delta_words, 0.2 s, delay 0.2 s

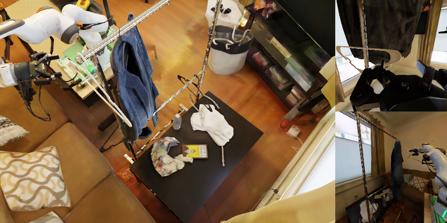R -436 832 634, 95 8 30, -30 0 95, 89. Camera 1825, 0 89 45, 100 0 0

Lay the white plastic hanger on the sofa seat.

R right 25 down 1 near 2 tipaway 0
